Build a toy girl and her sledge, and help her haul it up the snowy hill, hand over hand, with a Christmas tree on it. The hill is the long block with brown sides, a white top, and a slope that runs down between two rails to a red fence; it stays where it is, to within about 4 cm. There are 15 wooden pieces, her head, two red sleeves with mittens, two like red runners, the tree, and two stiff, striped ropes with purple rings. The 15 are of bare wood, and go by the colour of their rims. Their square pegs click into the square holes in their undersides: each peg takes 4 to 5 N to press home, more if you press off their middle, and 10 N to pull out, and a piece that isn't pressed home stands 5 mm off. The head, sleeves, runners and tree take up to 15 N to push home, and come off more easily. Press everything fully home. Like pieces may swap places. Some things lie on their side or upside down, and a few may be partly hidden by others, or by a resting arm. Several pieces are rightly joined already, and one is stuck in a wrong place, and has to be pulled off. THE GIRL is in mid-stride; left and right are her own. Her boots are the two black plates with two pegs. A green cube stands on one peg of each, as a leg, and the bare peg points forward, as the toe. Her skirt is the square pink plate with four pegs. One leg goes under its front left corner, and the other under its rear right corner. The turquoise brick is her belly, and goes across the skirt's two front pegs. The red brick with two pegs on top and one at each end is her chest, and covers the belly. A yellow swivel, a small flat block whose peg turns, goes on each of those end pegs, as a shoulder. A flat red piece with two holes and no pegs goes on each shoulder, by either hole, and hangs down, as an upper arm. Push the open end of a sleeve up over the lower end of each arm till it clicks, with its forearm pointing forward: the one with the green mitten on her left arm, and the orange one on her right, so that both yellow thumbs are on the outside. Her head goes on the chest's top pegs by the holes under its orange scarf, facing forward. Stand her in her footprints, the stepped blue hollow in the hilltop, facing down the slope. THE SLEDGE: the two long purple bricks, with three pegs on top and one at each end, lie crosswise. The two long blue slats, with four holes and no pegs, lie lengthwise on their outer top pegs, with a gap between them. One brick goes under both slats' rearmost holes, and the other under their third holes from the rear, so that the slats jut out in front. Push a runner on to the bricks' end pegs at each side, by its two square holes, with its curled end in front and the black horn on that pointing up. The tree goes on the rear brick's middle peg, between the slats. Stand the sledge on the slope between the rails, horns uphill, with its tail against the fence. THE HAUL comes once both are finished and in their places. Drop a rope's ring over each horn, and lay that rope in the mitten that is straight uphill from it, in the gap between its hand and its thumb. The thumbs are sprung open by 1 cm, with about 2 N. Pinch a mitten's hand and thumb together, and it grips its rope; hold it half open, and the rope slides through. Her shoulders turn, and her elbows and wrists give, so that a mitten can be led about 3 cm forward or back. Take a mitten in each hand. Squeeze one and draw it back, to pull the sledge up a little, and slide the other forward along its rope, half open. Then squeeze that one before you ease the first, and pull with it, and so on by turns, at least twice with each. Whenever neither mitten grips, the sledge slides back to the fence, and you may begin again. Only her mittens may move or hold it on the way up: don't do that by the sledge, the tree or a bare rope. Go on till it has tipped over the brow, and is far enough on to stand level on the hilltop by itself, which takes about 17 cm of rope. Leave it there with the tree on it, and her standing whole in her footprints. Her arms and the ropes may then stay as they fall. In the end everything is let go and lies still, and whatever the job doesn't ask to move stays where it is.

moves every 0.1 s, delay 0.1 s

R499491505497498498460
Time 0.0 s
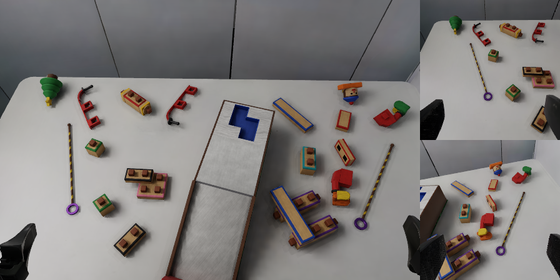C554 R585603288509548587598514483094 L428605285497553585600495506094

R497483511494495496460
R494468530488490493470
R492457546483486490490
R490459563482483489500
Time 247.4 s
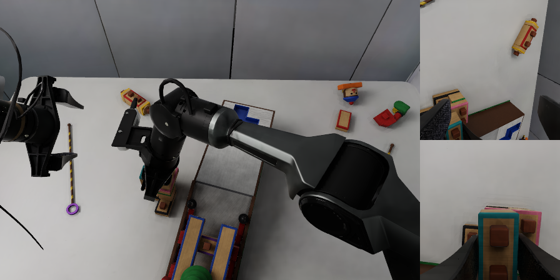C554 R473644329473596505518499598031 L438615338524582552501446584082

R503504501
R503504501
R503504501
R503504501
R503504501
R503504501
R503504501
R503504501
R502504501
R502501500
R502498500
R502494499501500500490
R501490498
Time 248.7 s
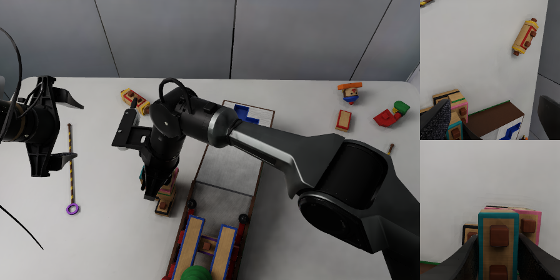C554 R474644329474596505518500598031 L438615338524582552501446584082

R502490497505502503490
R502489496508503506490
R501489496510504508490
R496488497512504509490
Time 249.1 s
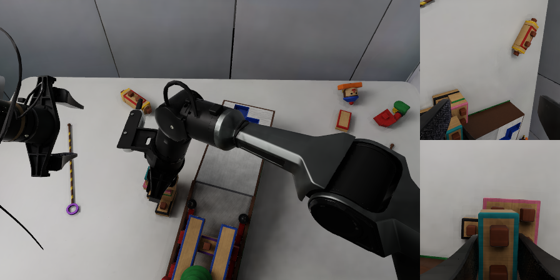C554 R476644328475596507519498598031 L438615338524582552501446584082

R494488497510503508490
R493487498508502507490
R493488498505501506490
R493488498503501505490
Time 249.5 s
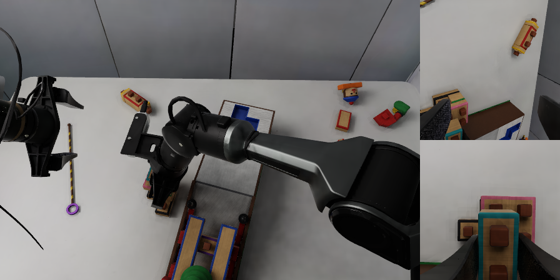C554 R477644328471594517523490597031 L438615338524582552501446584082

R493488499503500504490
R493488498503500504490
R493488498503500504490
R493488498502500504490
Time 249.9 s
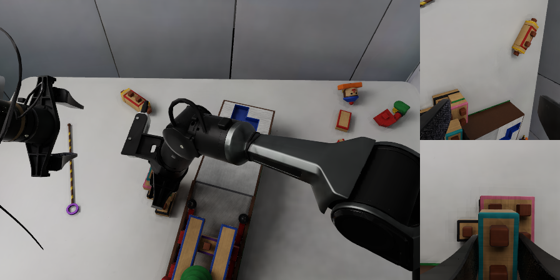C554 R477644328471594518524489596031 L438615338524582552501446584082

R493488498502500504490
R493488498502500504490
R493488498502500504490
R493488498502500504490
R493488498502500504490
R493490499502500504490
R495492499502500503490
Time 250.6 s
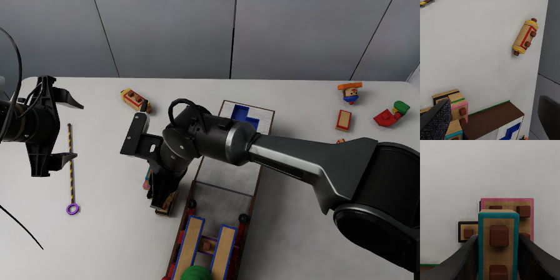C554 R477642328469593519524488596031 L438615338524582552501446584082

R497496500
R499498500
hold
hold
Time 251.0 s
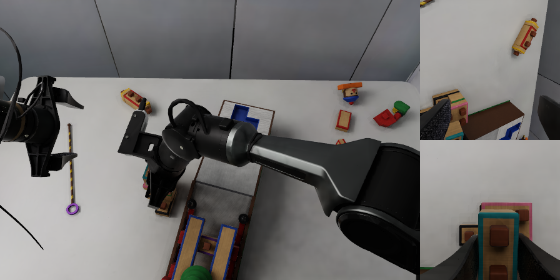C554 R476641328468592520525488596031 L438615338524582552501446584082

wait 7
R496505500
R493510501
R496514499499499499490
R500517498
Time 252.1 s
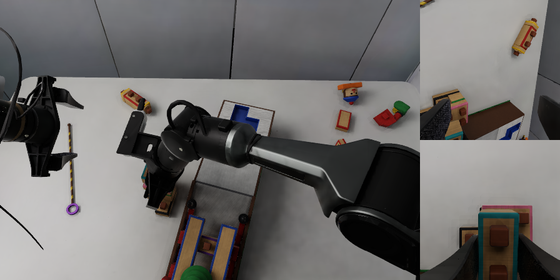C554 R475642327467592521524487596031 L438615338524582552501446584082

R501517498
R501518498
R501517499
R502519498
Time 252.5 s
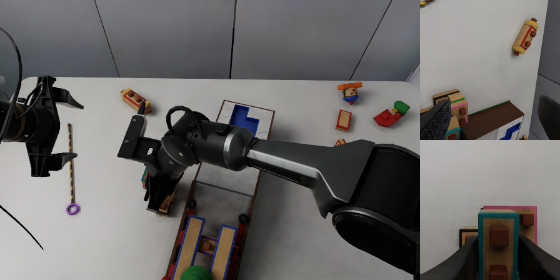C554 R475643327466592521524487596031 L438615338524582552501446584082

R502516500498499497490
R502513502497499496490
R501513504497499496490
R500512506497500496490
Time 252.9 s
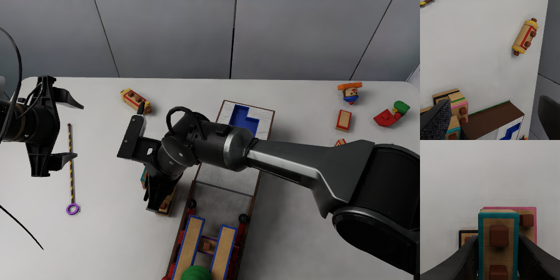C554 R474643328466592521524486596031 L438615338524582552501446584082

R500512505498500497490
R501512503498500497490
R502512502495500496490
R502510501493500495490
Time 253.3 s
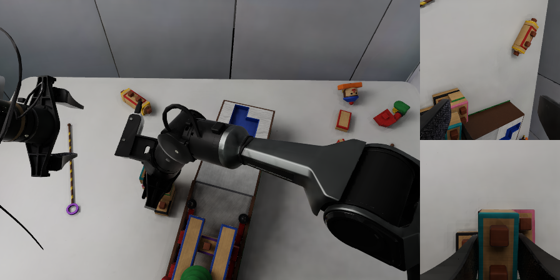C554 R473644329467592521523487596031 L438615338524582552501446584082

R502511501492500494490
R503511500491500494490
R503512499491500494490
R504512499491499494490
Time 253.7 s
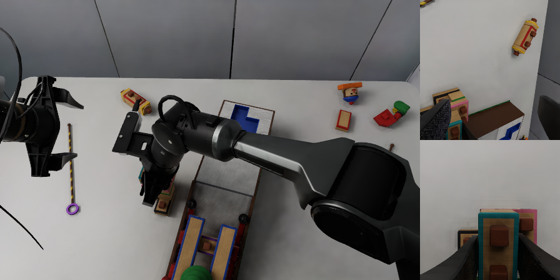C554 R473645329471594515523492597031 L438615338524582552501446584082

R505513498491499494490
R505513498491499494490
R505512498493500495490
R505512499496500497490
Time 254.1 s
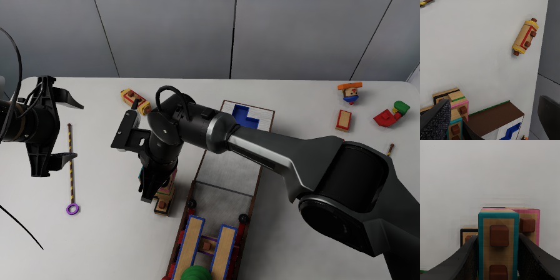C554 R473645329474596509523497597031 L438615338524582552501446584082

R504506497498500498490
R503500496
R503501496498500498490
R504502497498500498490
R504502497498501498490
R504502497498501498490
R504502497498500498490
R504502497498500498490
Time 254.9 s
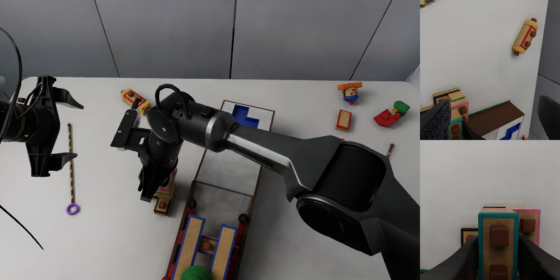C554 R473645329474596508523498597031 L438615338524582552501446584082

R504503497498500498490
R504502497498500498490
R504502497498500498490
R504502497498500498490
R504502497498500498490
R504502497498500498490
R503502497
R502502498
R501502499
R501502499
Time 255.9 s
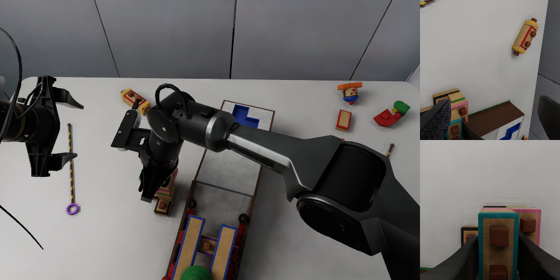C554 R473645329475596508523498597031 L438615338524582552501446584082

R501502499
hold
hold
hold
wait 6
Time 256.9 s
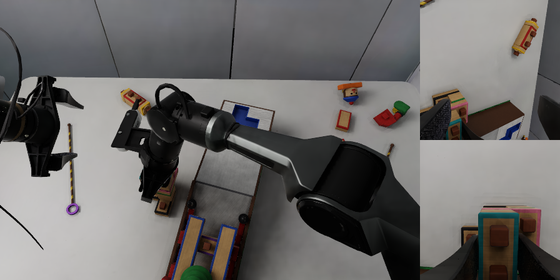C554 R473645329475597508523498597031 L438615338524582552501446584082

R506518497498500496490
R511534493495499493490
R515544491494499490490
R520553488492499487490
R524559486491499485490
R528563484490499484490
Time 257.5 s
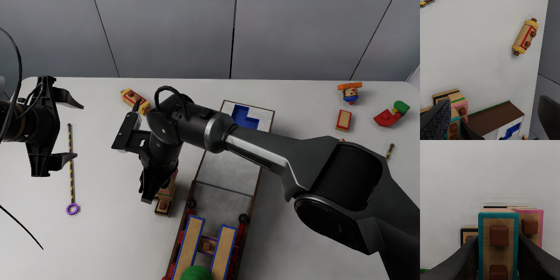C554 R473647329475597507523499597031 L438615338524582552501446584082

R528564483490499483490
R529565483490499483490
R528564483490499483490
R528562484490499484490
R518537489494499490490
R507515495498499496490
R502506497499500499490
R498493500501500502490
R500497499
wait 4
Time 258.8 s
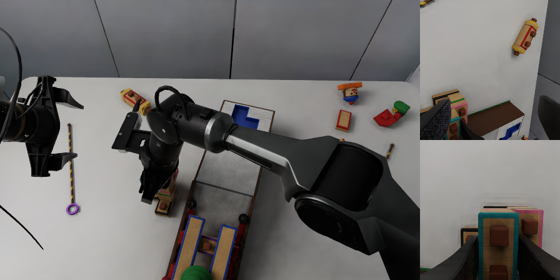C554 R474647329475597507524499597031 L438615338524582552501446584082

hold
hold
hold
R500500500500500500520
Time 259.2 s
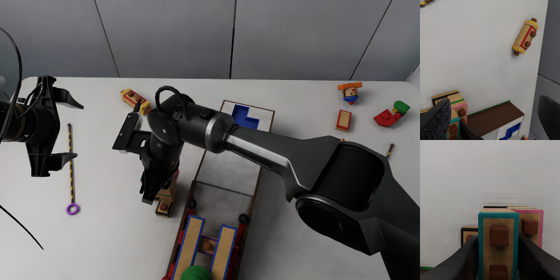C554 R474647328476597507524499597031 L438615338524582552501446584082

R500500500500500500520
R499499500500500500514
R498498501
R497498501
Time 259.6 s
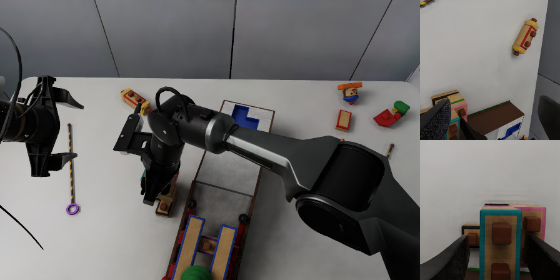C554 R475647328477597506524500597049 L438615338524582552501446584082

R497497502
R497497502
R497497502
R497497502
R497497502
R497498502
R497498502
R497498501
R497498501
R498498501
R498498501
R497499501
R498499501
R498498501
R498499501
R497498501
R498499501
R499494501
R500490501
R504480501500501501500
R508470502500503502500
R516467511498512503500
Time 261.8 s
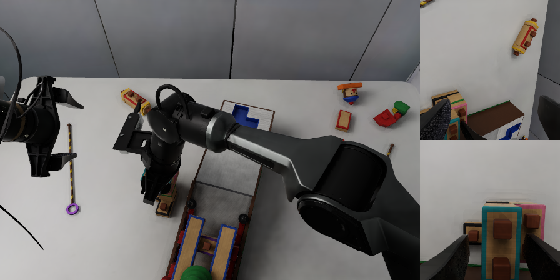C554 R475646328477597506523500597050 L438615338524582552501446584082

R522469519496521505500
R533475530492534506484
R540479535488543507484
R546482536486550508492
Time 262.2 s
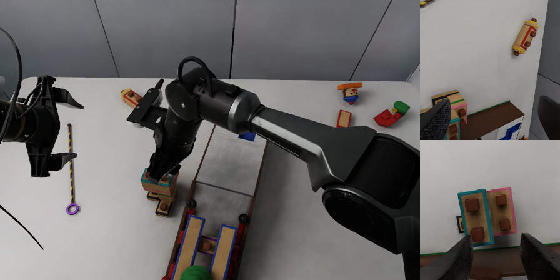C554 R483635333474596508546505589039 L438615338524582552501446584082

R549484536485553509500
R551485533485554511500
R550486532486554512500
R550487530486554512500
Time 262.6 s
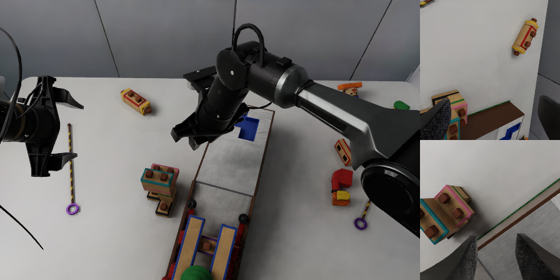C554 R498631343472596509582519554034 L438615338524582552501446584082

R549488529486554513500
R550491526486554514500
R551494524487554514500
R551497521487554514500
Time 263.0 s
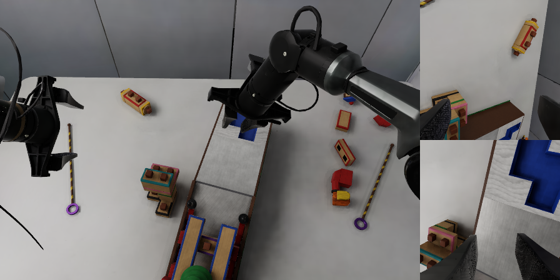C554 R517627351467593514593535487034 L438615338524582552501446584082

R551499519487554515500
R552502517487554516500
R553504515488554516500
R553507512488554516500
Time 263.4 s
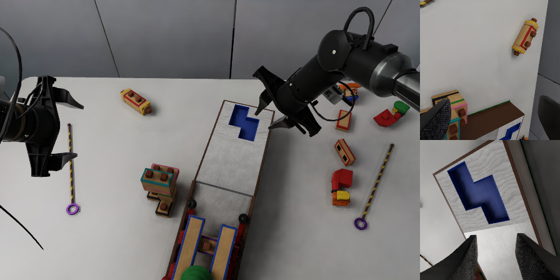C554 R534628355464591521562540433034 L438615338524582552501446584082

R553509510489553516500
R554512507489553517500
R555514504490554517500
R556517500490554517500
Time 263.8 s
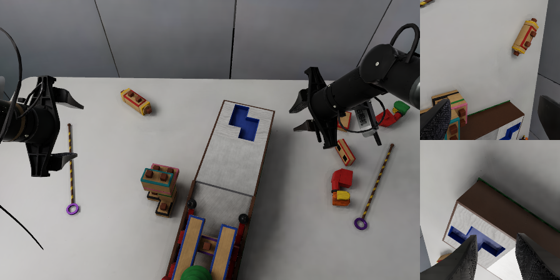C554 R551631356465589530507534406034 L438615338524582552501446584082

R556518497491554517500
R556519493492554517500
R556520490492555517500
R556523487493555517500
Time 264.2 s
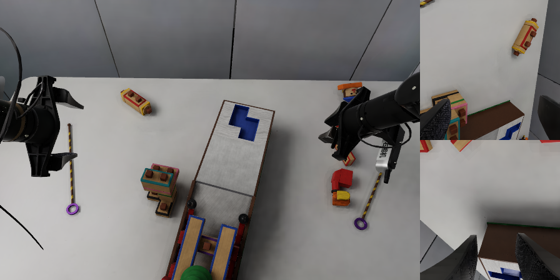C554 R569638353471587539448520417034 L438615338524582552501446584082

R556525484493555517500
R549531487495549514500
R541536491496543512500
R525531498498528507500
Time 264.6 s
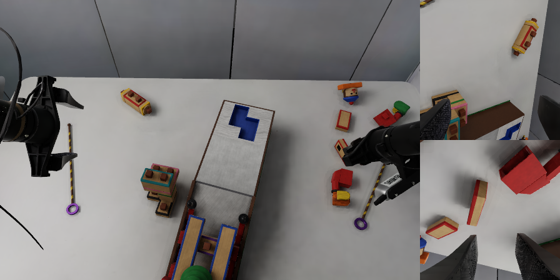C554 R584646348482587546409503458034 L438615338524582552501446584082

R513526503498515503500
R506516504499506501500
R504509502
R502502501
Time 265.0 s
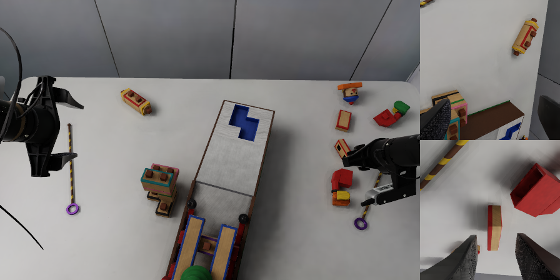C554 R589653348486587548403498475034 L438615338524582552501446584082

R501498501501501500500
R501499501
R502499501
R502499500
R502500500
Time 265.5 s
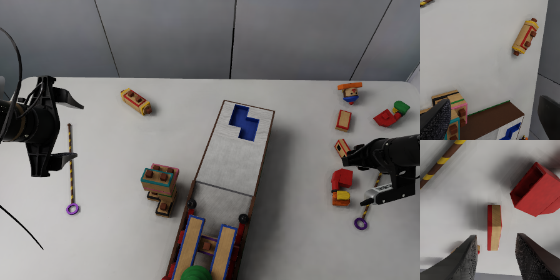C554 R589653348486586548403498476034 L438615338524582552501446584082

hold
hold
R502500500
R502500500
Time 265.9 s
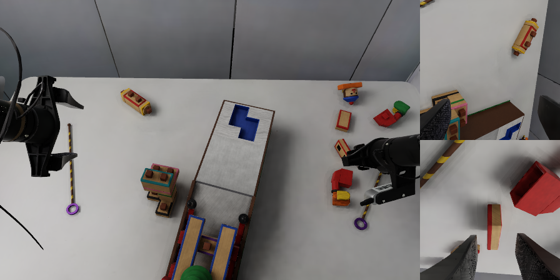C554 R589653349486586549403498476034 L438615338524582552501446584082

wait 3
R500507503
R499514507
R498522511
R496527514
R496522513
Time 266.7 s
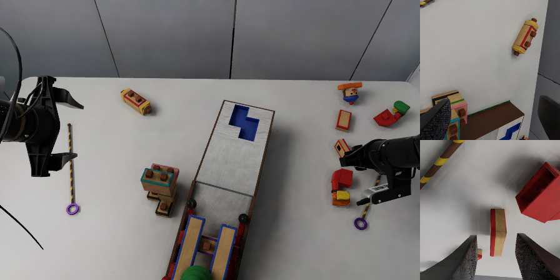C554 R589657350487586549403498477034 L438615338524582552501446584082

R497516512
R498509508
R499504505
R499502503
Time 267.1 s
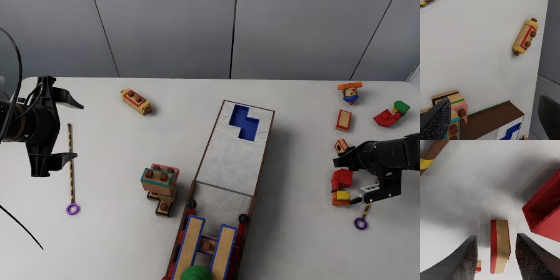C554 R588662353487586549403499477034 L438615338524582552501446584082

R499502503
R499502502
R499502502
R499502502
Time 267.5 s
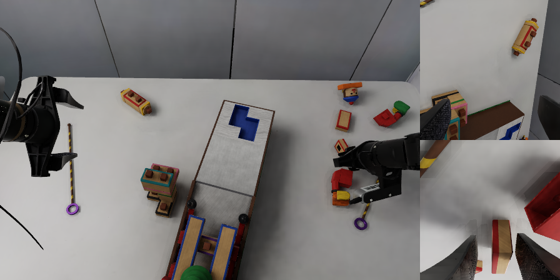C554 R589662353488586549403499477034 L438615338524582552501446584082

R499502502
R499502502
R499502502
R499502502
R499502502
R499502502
R499502502499500500472
R499502502499500500472
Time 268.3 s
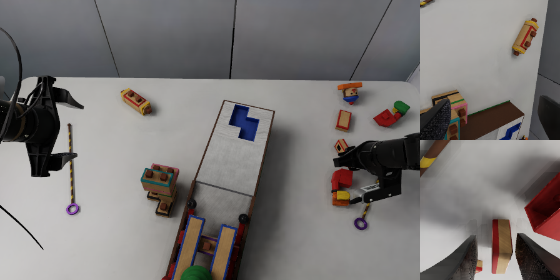C554 R589662353488586549403499477028 L438615338524582552501446584082

R499502502500501500485
R499502502500500500492
R499502502500499500492
R498503500499499500492
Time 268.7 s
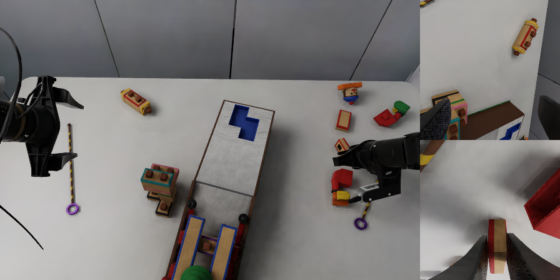C554 R588662354488586550402499478015 L438615338524582552501446584082

R499503501
R499503501
R499502501
R499502501
R499502501
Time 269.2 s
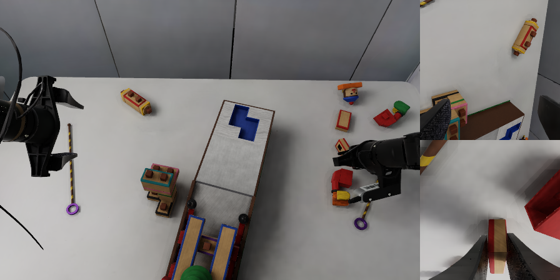C554 R589662354488586549402499478015 L438615338524582552501446584082

R499502501
R499502501
R499502501
R499502501
R499502501
R499502501
R499502501
R499502501
R498499502 L504503503502503503500
R498496502500499501490 L508506506505507506500
R496485503 L519511510511514513468
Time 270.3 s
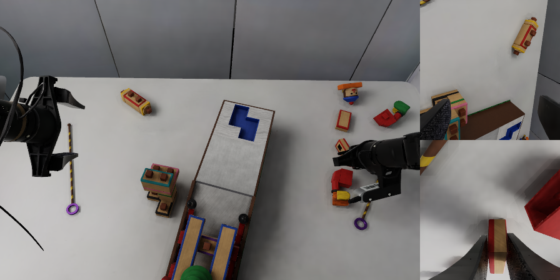C554 R589662354488586549402499478015 L439615338524582553503445584082

R495473503501498501490 L527514514517520518468
R476460501505481496490 L535512513521525521481
R457454498507464490490 L538508512524527521500
R443456493510450486490 L543503507525528519500
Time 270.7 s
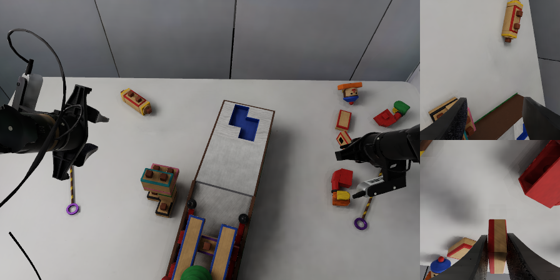C554 R587655354487585550403501475015 L448619340523577559526436573050

R440460489511446484490 L547499504526528517500
R441464484513445483490 L551496497527528515500
R442465482515445483490 L553493492527529514500
R444467478517445484490 L554491484527529511500
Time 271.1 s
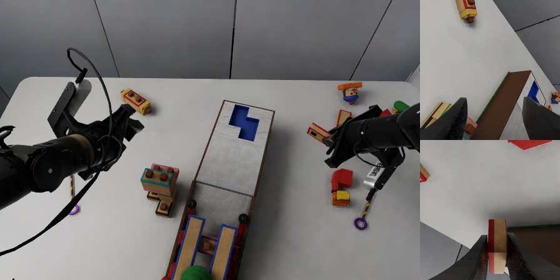C554 R567640351470582549438522425015 L465621339533562571560428535050

R445467475519445484490 L554489479527529509500
R447468471521446485490 L553487472527529507500
R448468468522446486490 L552486467526528505500
R451468465523447487490 L548485462525527502500
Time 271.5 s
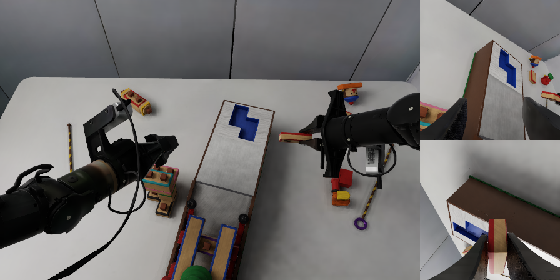C554 R549630344456579543495546411015 L483619331552546572571430493050

R453469462524447489490 L545485459524526501500
R456468458525447490490 L543483456522525499500
R457467455526447491490 L542482454522525498500
R462468454526450493490 L539483457520523496500
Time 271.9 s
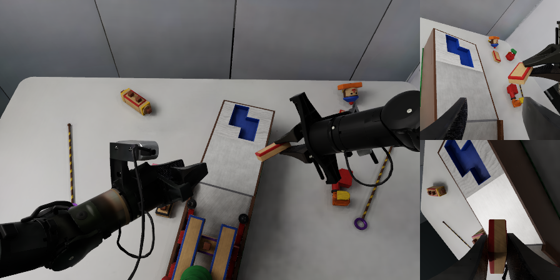C554 R535621332443576533548563439015 L497615317573529562563436456050

R467470455525453495490 L537484461518521495500
R477478465520464496490 L529490478512513496500
R484483475515474498490 L521494494507507498500
R491489487508486499490 L512497502503502499500
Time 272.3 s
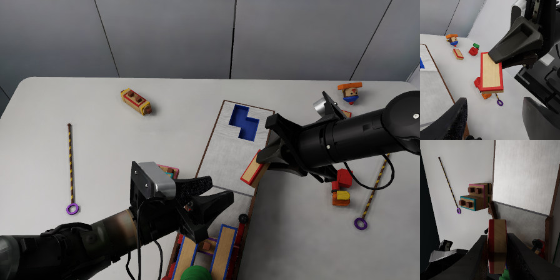C554 R525613320435573522571568481015 L507612306585518550550442435050

R495493494504493500490 L507494503
R497496500 L502494501
R498499502502500500490 L499496500
R498499502 L499496500
